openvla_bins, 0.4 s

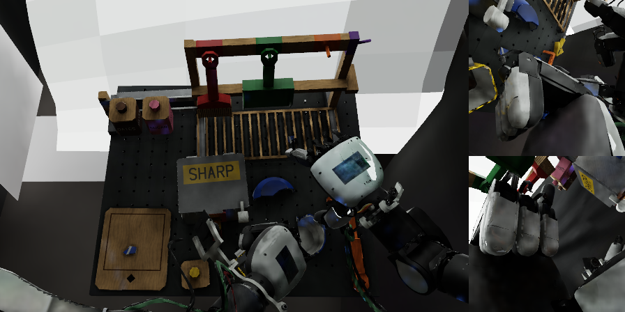R 128 46 794, -77 30 56, 42 90 10, 96, tips 43 142 76, 51 18 84, 28 80 14, 41 79 -2, 54 79 -14. L 29 179 783, 2 42 91, 74 -62 27, 67, tips 37 -121 76, 37 -28 80, 23 -73 15, 37 -72 0, 53 -72 -12. Camera 851, -2 -43 -90

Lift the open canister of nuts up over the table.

128 128 128 128 128 128 255 128 128 128 128 128 128 128 128 128 128 128 128 128 128 128 128 132 136 127 128 130 167 128 128 128 128 128 128 128 128 128 128 128 128 128 128 128
